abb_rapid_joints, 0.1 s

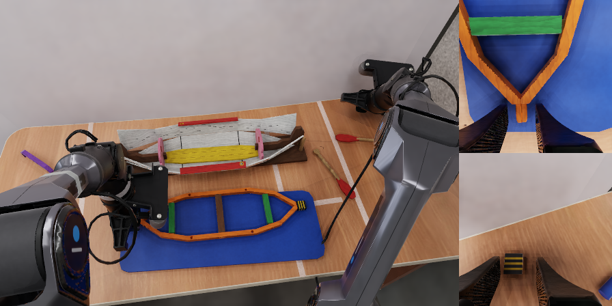R joints -32 132 -96 19 26 -28, 494 -425 22, 55 -18 -82, -30 -95 0, 34. L joints 4 95 -44 2 44 92, 249 170 21, 0 0 -100, -100 3 0, 26. Camera -31 6 646, 56 -7 -83, -12 -99 0
T_ROB_R: MoveAbsJ [-32.0,131.6,-96.3,19.0,26.3,-27.7], vmax, fine, tool0;
T_ROB_R: g_MoveTo 34.0;
T_ROB_L: MoveAbsJ [3.7,94.6,-43.8,2.4,43.8,92.5], vmax, fine, tool0;
T_ROB_L: g_MoveTo 25.9;

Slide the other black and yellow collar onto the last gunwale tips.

T_ROB_R: MoveAbsJ [-31.5,133.0,-97.1,19.8,25.9,-28.7], vmax, fine, tool0;
T_ROB_R: g_MoveTo 34.5;
T_ROB_L: g_MoveTo 26.4;
